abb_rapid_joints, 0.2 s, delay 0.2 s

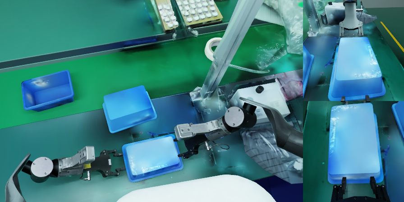R joints 21 65 -52 -115 20 22 47, 280 -117 46, 1 63 -78, 100 -1 0, 51. L joints -2 54 33 -97 -20 -5 -58, 279 107 25, -1 -86 -50, -100 2 0, 44. Camera 107 28 833, 43 -10 -90, -22 -97 0
T_ROB_R: MoveAbsJ [20.8,65.0,-51.7,-114.8,20.0,22.1,47.1], vmax, fine, tool0;
T_ROB_R: g_MoveTo 50.8;
T_ROB_L: MoveAbsJ [-1.5,53.6,33.3,-97.1,-20.2,-4.8,-57.7], vmax, fine, tool0;
T_ROB_L: g_MoveTo 44.0;

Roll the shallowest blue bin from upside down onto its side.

T_ROB_R: MoveAbsJ [19.9,65.1,-51.4,-115.2,20.8,21.6,45.9], vmax, fine, tool0;
T_ROB_R: g_MoveTo 50.1;
T_ROB_L: MoveAbsJ [-1.5,53.6,33.3,-97.1,-20.2,-4.7,-57.7], vmax, fine, tool0;
T_ROB_L: g_MoveTo 44.1;
